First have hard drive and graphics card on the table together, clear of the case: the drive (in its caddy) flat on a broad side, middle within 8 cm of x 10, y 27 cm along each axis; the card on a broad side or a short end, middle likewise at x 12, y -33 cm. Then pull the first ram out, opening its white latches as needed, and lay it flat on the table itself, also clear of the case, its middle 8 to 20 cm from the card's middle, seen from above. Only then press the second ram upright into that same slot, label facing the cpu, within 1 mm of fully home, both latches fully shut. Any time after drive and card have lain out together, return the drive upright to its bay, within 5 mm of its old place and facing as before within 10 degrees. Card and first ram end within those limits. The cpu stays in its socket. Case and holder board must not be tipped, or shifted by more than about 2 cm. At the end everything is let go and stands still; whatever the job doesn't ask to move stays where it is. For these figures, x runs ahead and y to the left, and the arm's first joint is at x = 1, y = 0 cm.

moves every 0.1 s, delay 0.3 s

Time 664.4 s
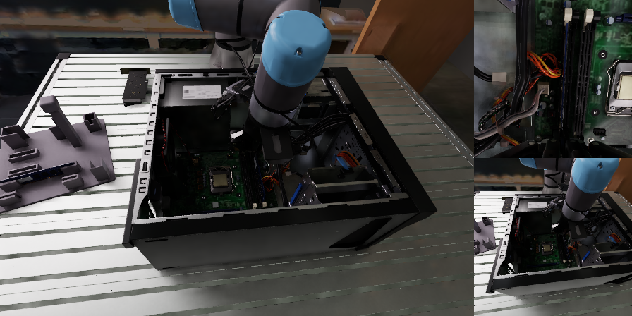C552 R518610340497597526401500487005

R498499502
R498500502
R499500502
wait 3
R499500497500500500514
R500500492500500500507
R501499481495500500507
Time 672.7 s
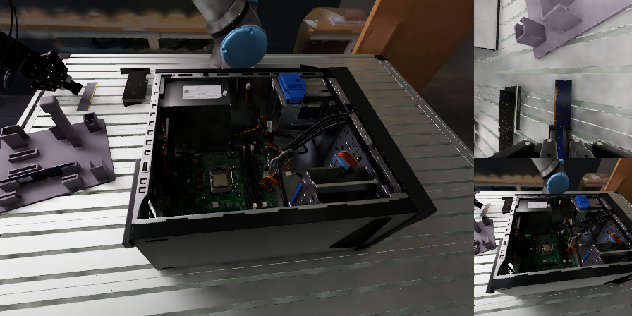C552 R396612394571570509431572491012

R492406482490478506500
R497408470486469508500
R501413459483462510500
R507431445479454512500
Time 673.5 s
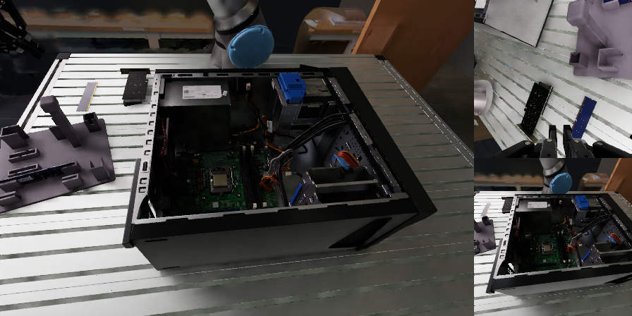C552 R392579384559578521435561454012

R519483418473441515500
R520484417473440516500
R520485416473440516500
R520492416473441515500
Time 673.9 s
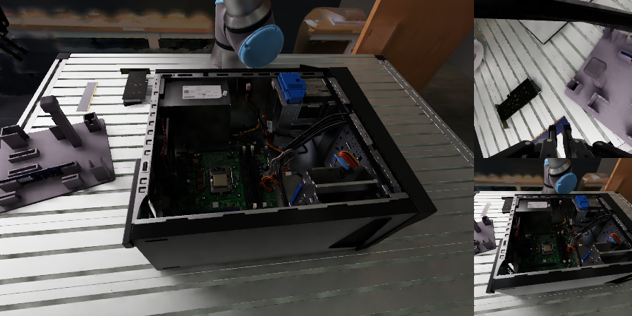C552 R395572366537590525460539417012

R520499416474443515500
R518518425478452512500
R516535433482461510500
R513554448488473507500
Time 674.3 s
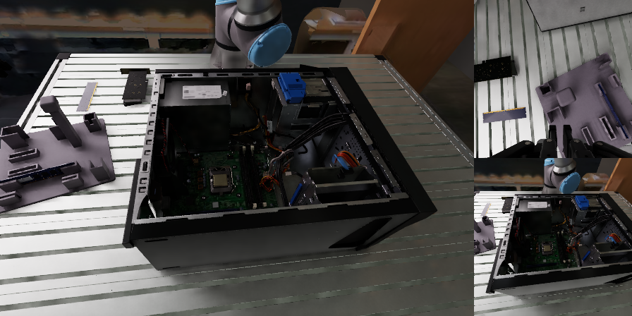C552 R399569346514598516502516401012

R510569460492483505500
R507578470496491502500
R506581476498495501500
R505569482
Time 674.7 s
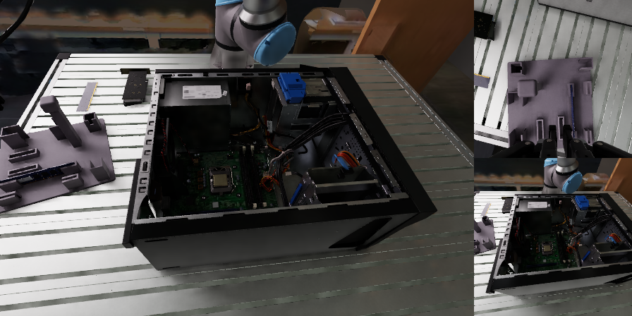C552 R403576330502600503535502406012

R504556486
R503538490
R503523494
R502512496
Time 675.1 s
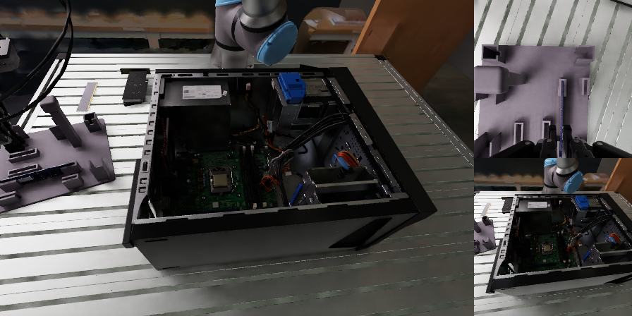C552 R404594324500600501541501409012

R502506497
R502503498
R502502498
R501501498
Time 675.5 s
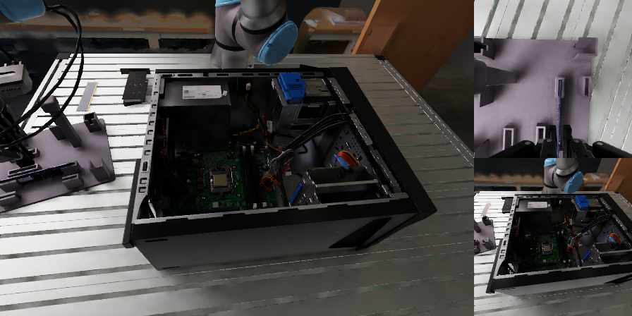C552 R404601323500600501541501409012

R501501498
R501500499
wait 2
R501505499
R502510499
R502517500499501500500
R502523500
R502524500
R501524500
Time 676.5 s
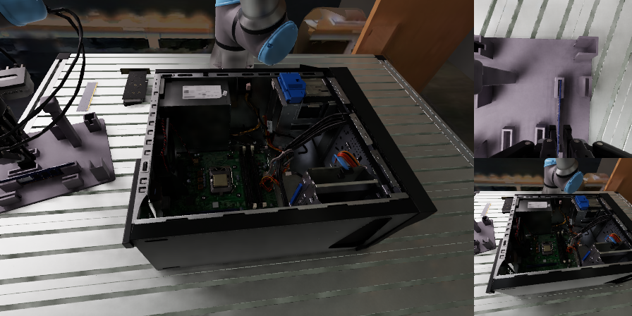C552 R404603323500600501541500409012

R501522500
R500519500
R500514500
R500509499
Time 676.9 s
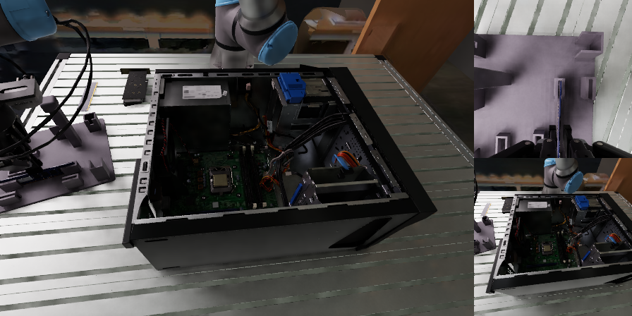C552 R405608323500600500541500409012

R500505499500500500488
R500503499500500500488
R500502500500500500488
R501501500
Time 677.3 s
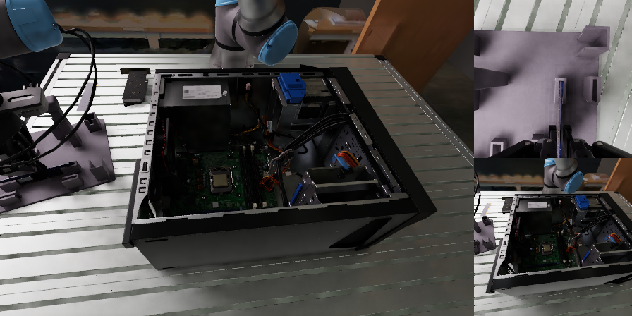C552 R405612323500600500541500409012

hold
hold
hold
R501494500
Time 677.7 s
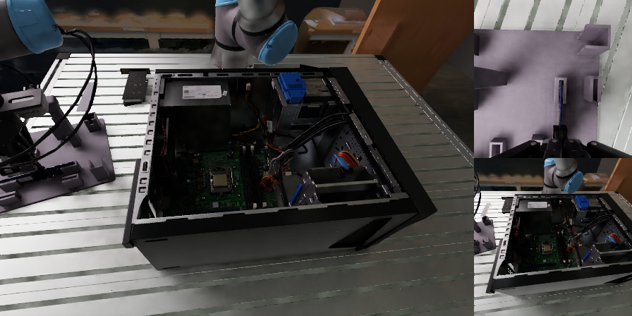C552 R405612323500600500540500409002

R501487500
R501474500
R500462499
R499443499
R499428499
R499411499
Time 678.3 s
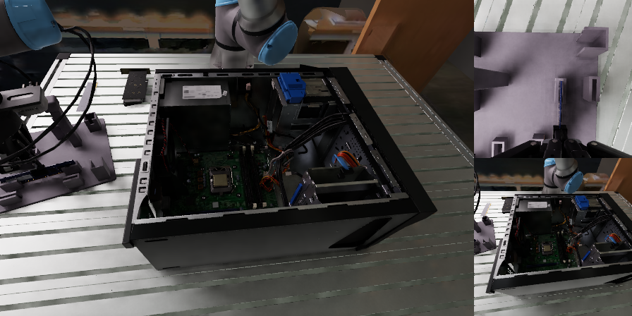C552 R405610323500600500540500409002

R499398500
R502392500500502500498
R504389501
R518401502500510500498
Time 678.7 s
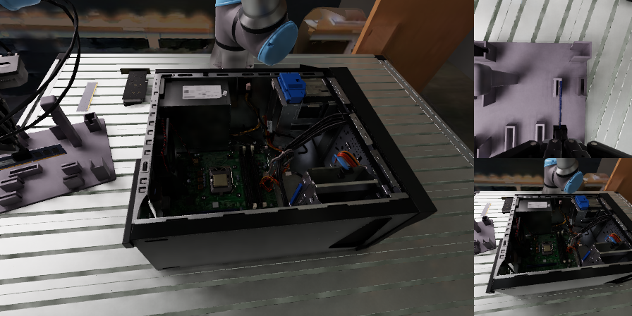C552 R405594322500600500541500409002

R531414502500516500498
R556437503500527500498
R577456502500537500498
R594473502500545501498
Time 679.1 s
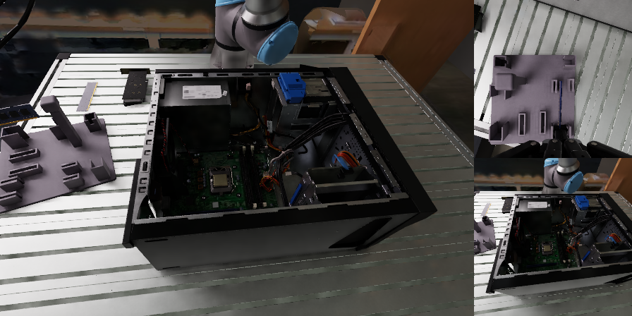C552 R406570322500600500538500407002

R606486503500551500498
R612493503500554500498
R615496504500556500498
R617498504500556500498
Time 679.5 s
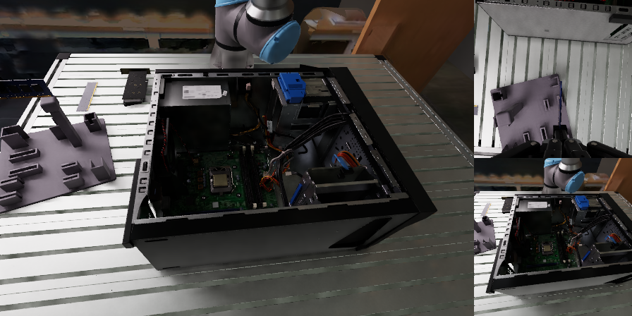C552 R422557323500600500511500401002

R618499504500557500498
R618499504500557500498
R618499504500557500498
R617499504500557500498
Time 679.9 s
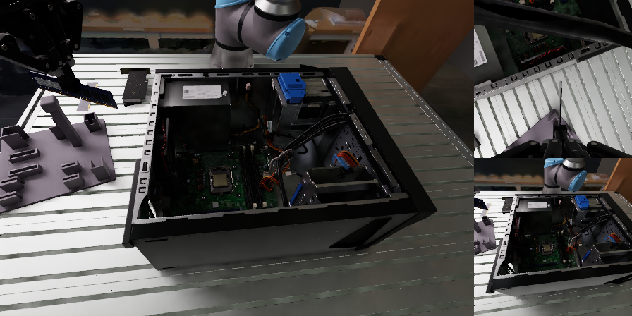C552 R449556323500600500466500406002

R617499505500557501498
R614504505500555501498
R612508505500554500498
R597525505500545500498
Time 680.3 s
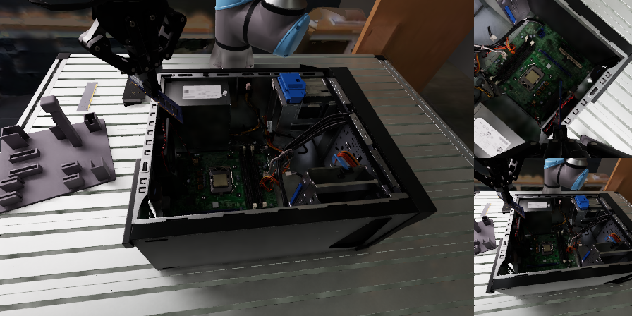C552 R477556324500600500427501432002

R583540505500538500498
R563564505500526500498
R546583505500516500498
R532593505500509500498
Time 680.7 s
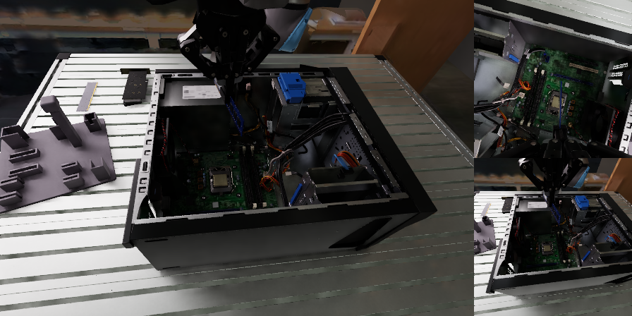C552 R503558324500600500405500470002

R524597504500504500498
R516589504
R511581503
R507565503
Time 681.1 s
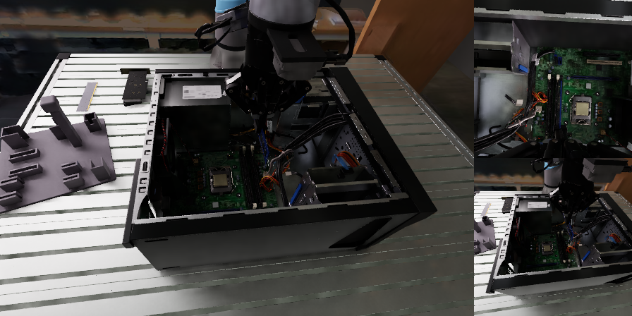C552 R516576325500600500401500487002

R504553502
R502539501
R501530501
R501519500
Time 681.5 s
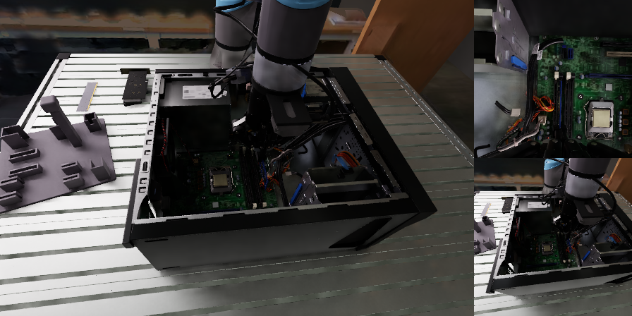C552 R519596326500600500401500488002

R501512500
R501506500
R501503500
hold
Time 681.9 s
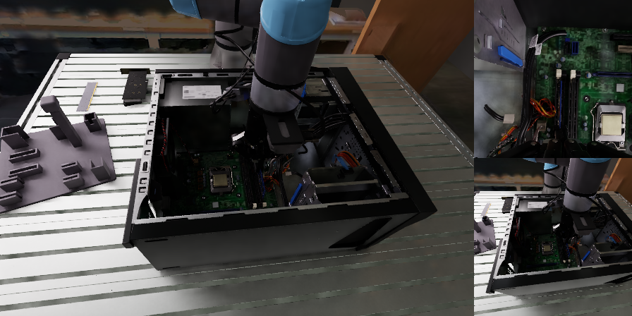C552 R519604326500600500401500488002

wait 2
R501502500
R501503500
R501505500
R501505500
R500506500
R500506500
